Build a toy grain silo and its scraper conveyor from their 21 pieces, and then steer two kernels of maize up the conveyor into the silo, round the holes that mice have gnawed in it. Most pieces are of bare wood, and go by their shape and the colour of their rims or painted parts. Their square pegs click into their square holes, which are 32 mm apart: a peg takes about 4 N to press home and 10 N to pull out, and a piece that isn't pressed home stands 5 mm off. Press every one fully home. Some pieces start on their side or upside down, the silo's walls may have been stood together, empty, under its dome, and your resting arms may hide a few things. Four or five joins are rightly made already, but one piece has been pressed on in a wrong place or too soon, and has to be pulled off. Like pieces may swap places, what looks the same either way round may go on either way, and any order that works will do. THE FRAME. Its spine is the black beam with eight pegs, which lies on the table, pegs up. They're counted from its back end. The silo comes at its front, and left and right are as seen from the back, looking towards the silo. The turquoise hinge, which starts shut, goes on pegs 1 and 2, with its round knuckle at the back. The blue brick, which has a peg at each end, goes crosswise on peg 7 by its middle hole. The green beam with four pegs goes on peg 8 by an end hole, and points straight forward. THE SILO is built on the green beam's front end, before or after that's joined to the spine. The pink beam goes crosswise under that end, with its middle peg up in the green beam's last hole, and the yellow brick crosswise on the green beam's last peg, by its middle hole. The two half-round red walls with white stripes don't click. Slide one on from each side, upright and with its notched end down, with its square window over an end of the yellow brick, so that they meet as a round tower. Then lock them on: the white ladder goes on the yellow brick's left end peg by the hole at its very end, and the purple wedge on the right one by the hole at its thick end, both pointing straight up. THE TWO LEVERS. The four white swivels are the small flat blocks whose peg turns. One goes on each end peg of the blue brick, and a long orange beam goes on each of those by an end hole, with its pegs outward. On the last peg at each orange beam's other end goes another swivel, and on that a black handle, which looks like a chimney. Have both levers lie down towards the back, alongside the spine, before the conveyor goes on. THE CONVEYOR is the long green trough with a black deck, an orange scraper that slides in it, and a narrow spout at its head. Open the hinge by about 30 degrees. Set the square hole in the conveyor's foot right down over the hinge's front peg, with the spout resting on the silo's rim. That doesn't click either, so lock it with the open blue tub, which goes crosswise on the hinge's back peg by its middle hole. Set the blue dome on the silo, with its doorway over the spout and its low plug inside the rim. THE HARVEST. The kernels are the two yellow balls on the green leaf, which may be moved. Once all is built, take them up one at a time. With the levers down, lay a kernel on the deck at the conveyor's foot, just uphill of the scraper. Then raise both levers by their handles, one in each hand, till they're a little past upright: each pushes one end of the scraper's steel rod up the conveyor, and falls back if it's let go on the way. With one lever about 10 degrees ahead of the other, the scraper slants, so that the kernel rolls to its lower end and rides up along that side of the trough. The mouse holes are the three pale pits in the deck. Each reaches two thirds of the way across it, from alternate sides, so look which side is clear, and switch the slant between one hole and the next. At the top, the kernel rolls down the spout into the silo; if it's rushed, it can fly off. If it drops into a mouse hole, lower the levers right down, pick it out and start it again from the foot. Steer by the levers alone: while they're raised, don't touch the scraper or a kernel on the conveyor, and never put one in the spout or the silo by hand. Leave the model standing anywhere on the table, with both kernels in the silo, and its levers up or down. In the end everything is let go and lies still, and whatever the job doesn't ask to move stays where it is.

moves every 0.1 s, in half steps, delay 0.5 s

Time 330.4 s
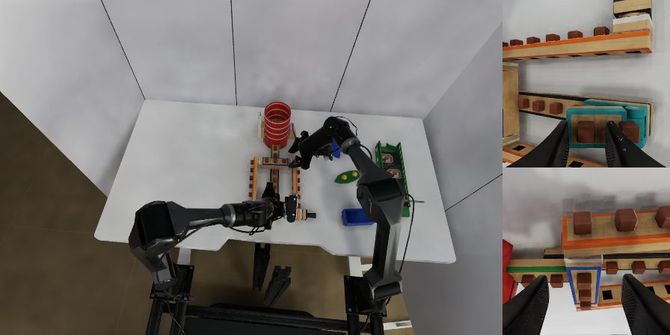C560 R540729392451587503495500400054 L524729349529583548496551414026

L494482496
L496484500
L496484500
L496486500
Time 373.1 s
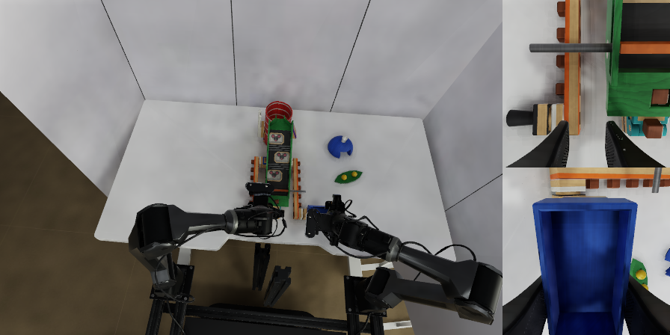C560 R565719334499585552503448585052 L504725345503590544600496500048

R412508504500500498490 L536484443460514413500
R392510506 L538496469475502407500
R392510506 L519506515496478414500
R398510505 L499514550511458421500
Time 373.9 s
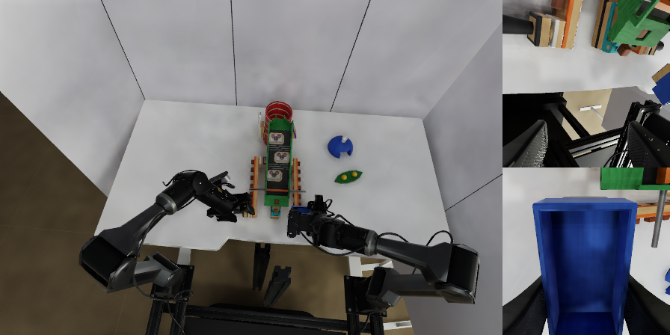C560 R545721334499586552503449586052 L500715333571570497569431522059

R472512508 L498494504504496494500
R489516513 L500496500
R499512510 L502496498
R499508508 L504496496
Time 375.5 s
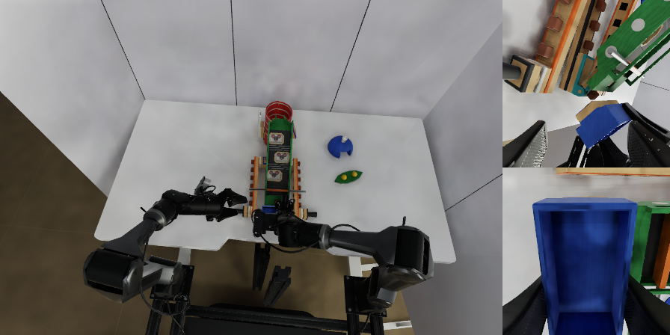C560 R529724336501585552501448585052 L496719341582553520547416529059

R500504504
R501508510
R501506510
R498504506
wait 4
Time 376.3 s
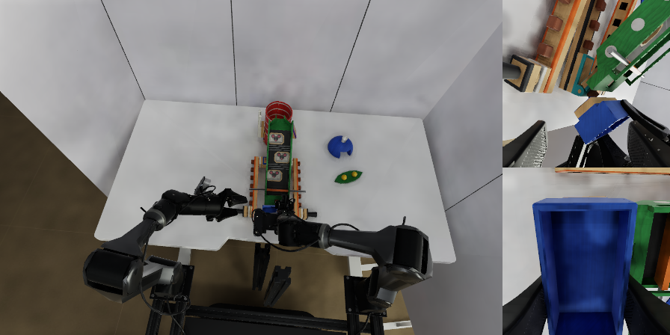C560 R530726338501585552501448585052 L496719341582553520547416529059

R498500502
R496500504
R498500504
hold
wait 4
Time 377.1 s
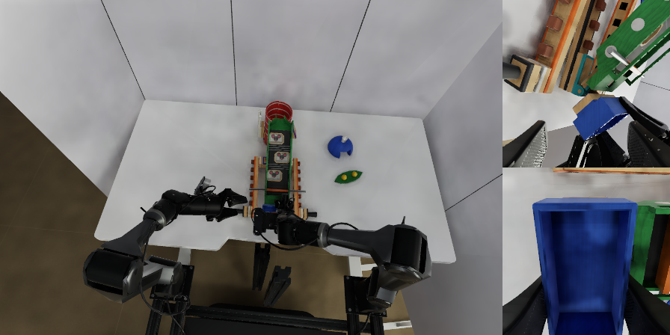C560 R530726338502585552501448585052 L496719341582553520547416529059

R496500502
R496500504
R496500502
hold
R498500502
R498502504
R496506504
R498508504
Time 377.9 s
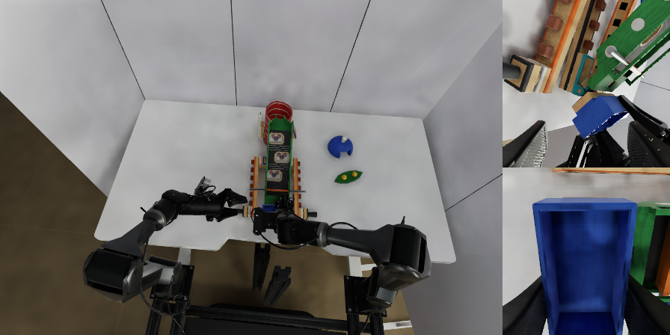C560 R530727338502585552501448585052 L496719341582553520547416529059

R498506504
R498504502
hold
hold
hold
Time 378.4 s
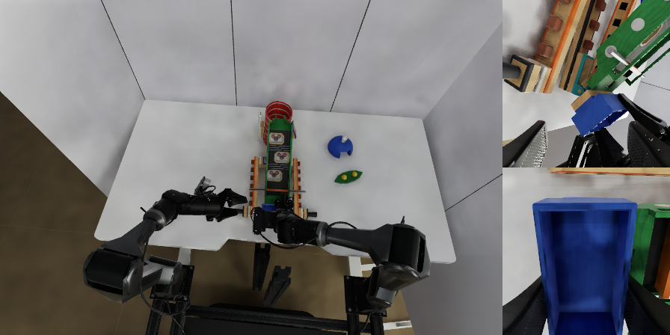C560 R529727339502585552501448585052 L496719341582553520547416529059

hold
R498504502
R498508504496502502490
R500512506
R501514508
R501518508
R501522510
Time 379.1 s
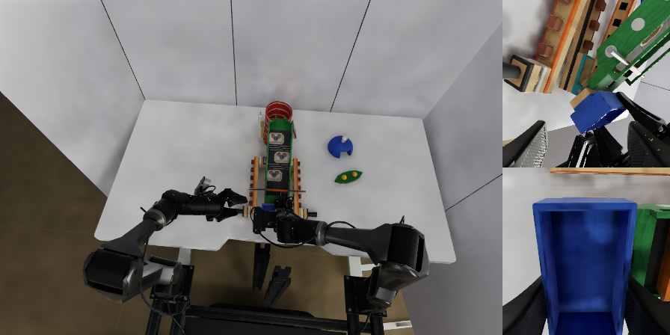C560 R529728339502585552501448585052 L496719341582553520547416529059

R503522508494500498490
R503522508492500499490
R504520506494502494490
R504520502499504492490
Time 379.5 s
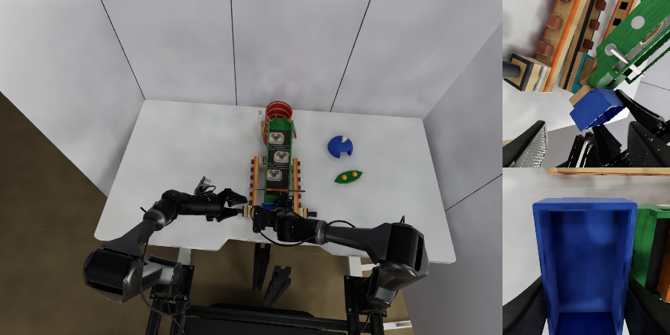C560 R529728340501586552502448586052 L496719341582553520547416529059

R504520502504502494490
R506520500506500498490
R506522500500498500490
R508522501494496502490
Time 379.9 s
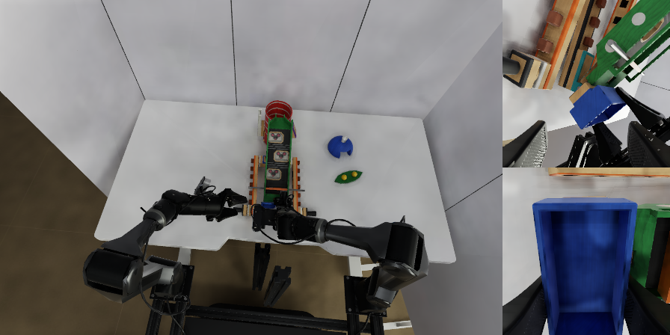C560 R529728341500586551503449586052 L496719341582553520547416529059

R508520501494498498490
R508520499494500494490
R507508491495502492490
R507494483496502494490
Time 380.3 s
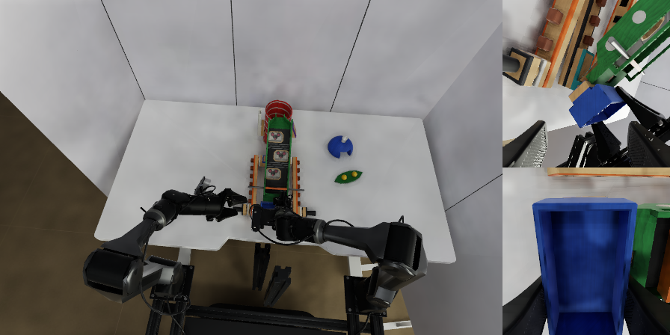C560 R528728341500585553503447585052 L496719341582553520547416529059

R509496485496502494490
R507498487496502494490
R507500489496502494490
R507500489496502496490
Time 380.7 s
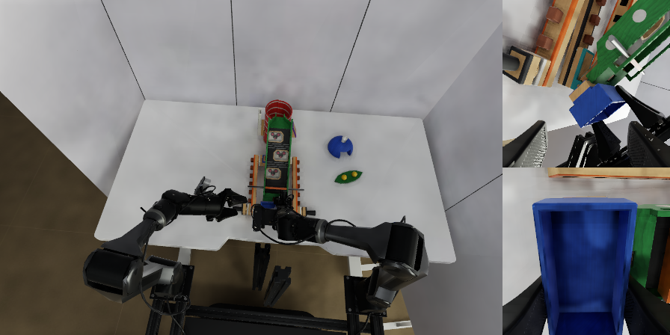C560 R528728342499585552503448585052 L496719341582553520547416529059

R507500489
R507502489
R507502489
R507502491
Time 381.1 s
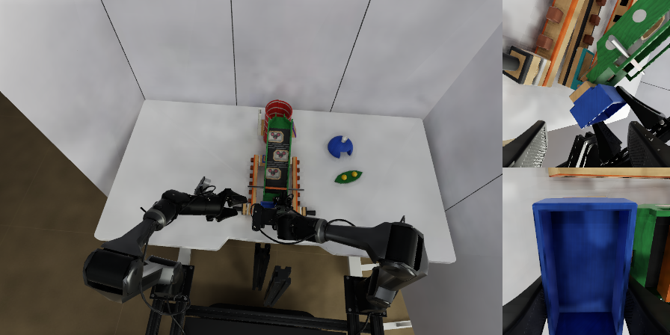C560 R528728341499586552503448585052 L496719341582553520547416529059

R506502494
R506502494
R506502496
R504502496
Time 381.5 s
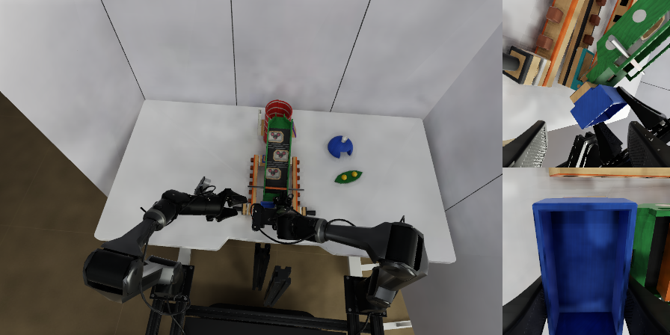C560 R528728341500586552503448586052 L496719341582553520547416529059

R504502498
R502502498
R502502498
hold
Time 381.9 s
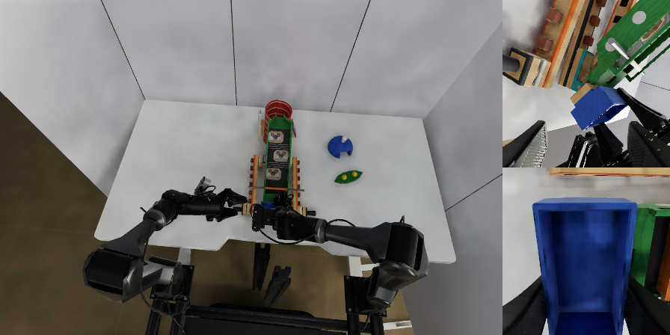C560 R529727341500586551503449586052 L496719341582553520547416529059

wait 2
R502506500
R502510502
R504514502500500496490
R504520502
R506524502498500494490
R508528501496500494490
R506526502496500494490
R504524502
R504524502
R504524502
R504524502
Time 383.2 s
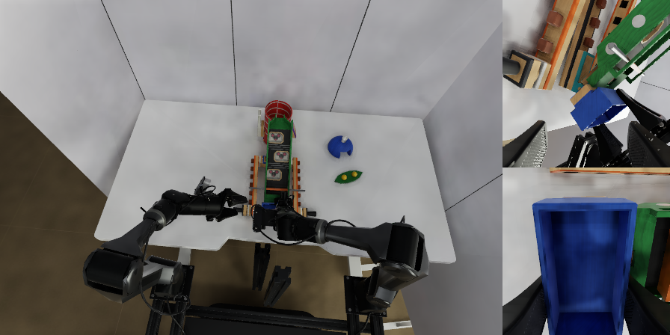C560 R529728340501586551502449586052 L496719341582553520547416529059

R504524502
R504522502
R504518500
R504516498
R504514498
R504512498
R504512498
R502512498
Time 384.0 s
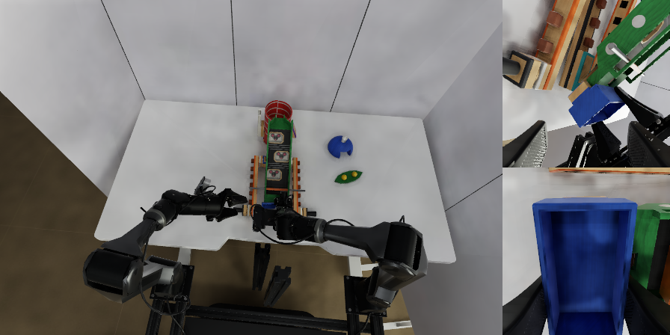C560 R529729341502586551502449586052 L496719341582553520547416529059

R502512498
R502512498
R504512498
R502512498
R504512498
R504512498
R502502498
R500492498500500498490
R500492498500500498525
R502494500500500498525
R500494500500500498521
R492482507
R493480511506498504500
R493480511506500504500
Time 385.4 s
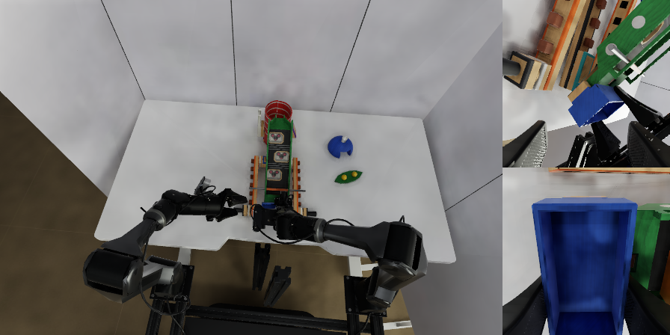C560 R530730340503587549502451587063 L496719341582553520547416529059

R491482511506500504500
R496474504506498506500
R502468500504498506500
R524468494
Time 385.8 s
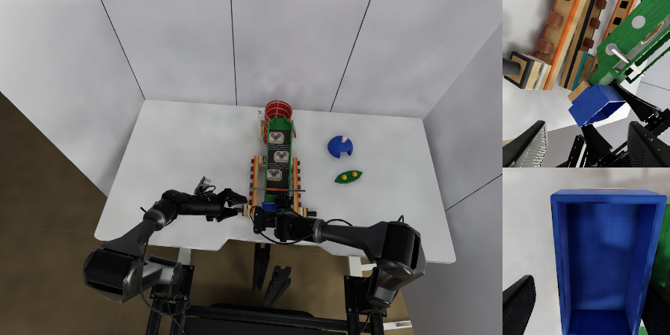C560 R531731339505588548501452588075 L496719341582553520547416529059

R542474493
R563480490
R573484489
R570484493
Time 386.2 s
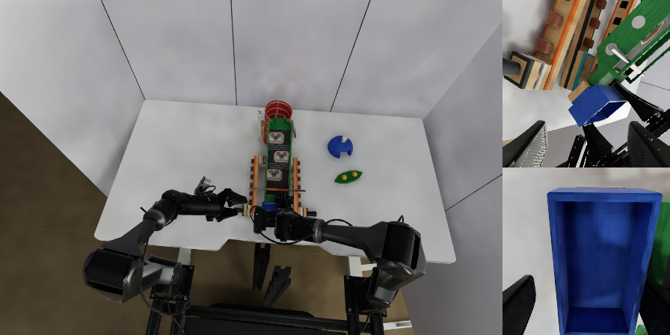C560 R531729339504587549501451587075 L496719341582553520547416529059

R560486494
R556480500500500504467
R559472506502502504467
R567448537513512513480
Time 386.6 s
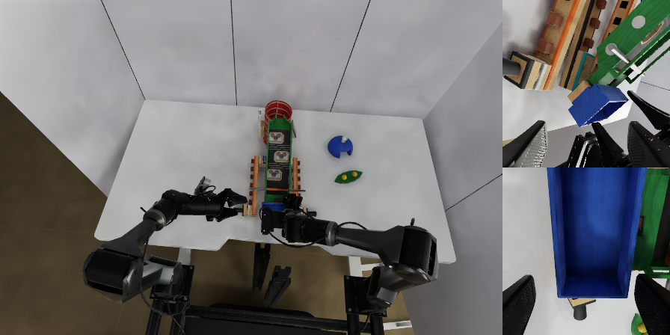C560 R541726337504587550500450587075 L496719341582553520547416529059

R577428565524522524500
R564422606535532538500
R544422635545536545500
R527430656548534549500
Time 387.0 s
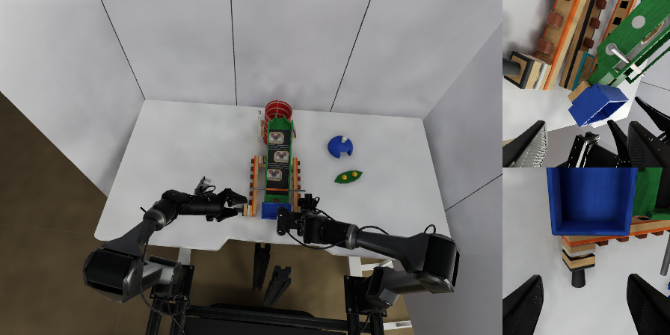C560 R549723337504587550501450587046 L496719341582553520547416529059

R522430665550530553500
R528442668546524555500
R534454666542520557500
R549472659532514562500
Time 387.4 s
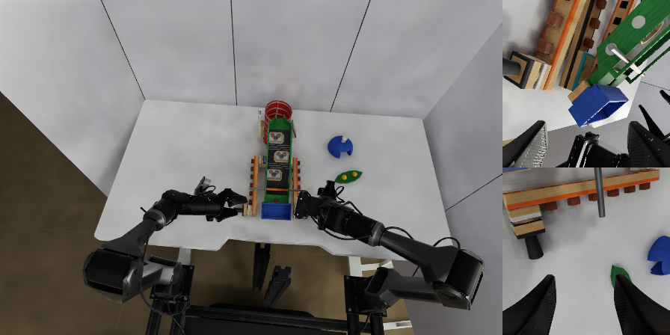C560 R562713353501577563527439574043 L496719341582553520547416529059

R561486650525508564500
R571506625515504567500
R552508579508500552500
R561524564498496556500
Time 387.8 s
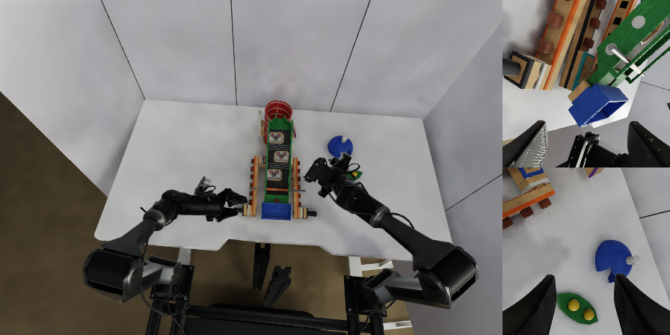C560 R568707377496562578553435554043 L496719341582553520547416529059

R572548549486492563500
R589572540477492576500
R568570525476494564500
R535554520481494549500
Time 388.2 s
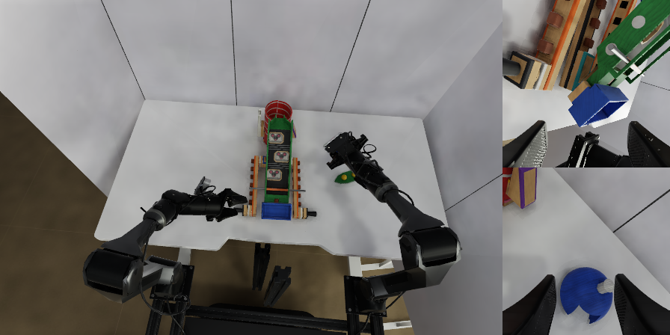C560 R581710398485551584576452543043 L496719341582553520547416529059

R507522514492494527500
R492498507499494514500
R492486503502496506500
R494484502504496504500
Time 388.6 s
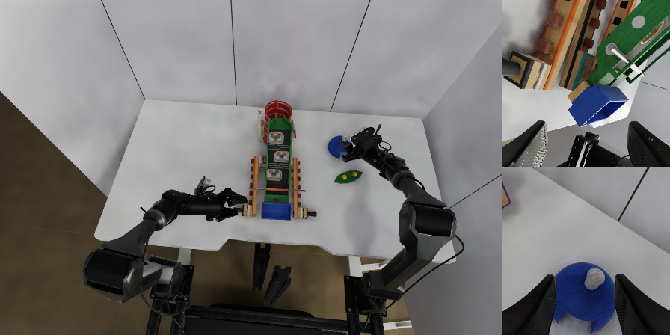C560 R596724405465552578588489547043 L496719341582553520547416529059

R496486502504496504500
R494486502504496504500
R498488502
R500492502
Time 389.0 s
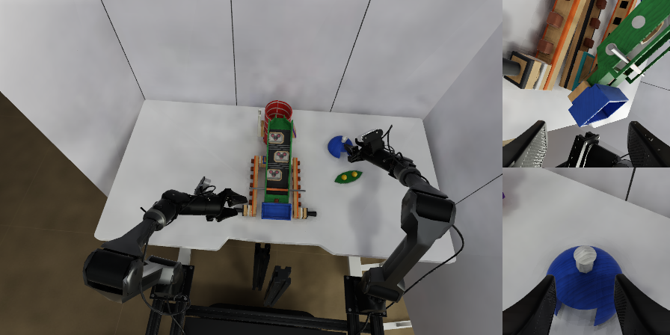C560 R596727406460552575587497549043 L496719341582553520547416529059

R502496502
hold
hold
hold
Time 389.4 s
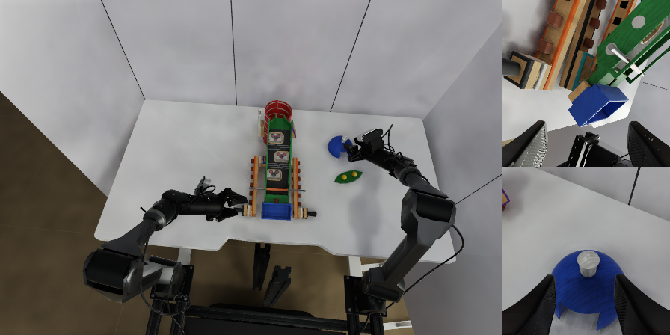C560 R595725406458550575587497550043 L496719341582553520547416529059

hold
R493508515 L497486514518502503500
R486518527 L492472529534504506500
R480524535500502500500 L482442555569506511500
R477526540 L474416580595508517500
R482522533 L464394591612506526500
R488518529500504500500 L458382589619506532500
